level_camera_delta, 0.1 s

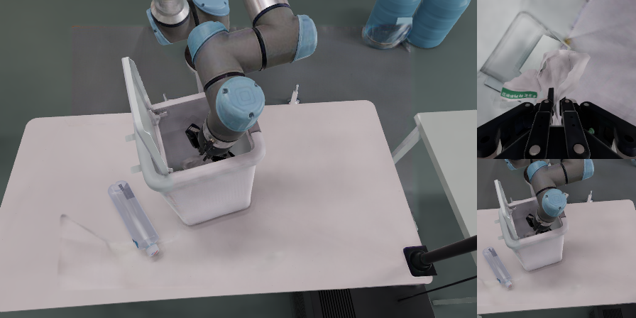R -87 668 365, -30 94 18, -78 -35 52, 9. Camera 858, 0 89 47, 100 1 0

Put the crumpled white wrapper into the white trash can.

R500498500499500500534
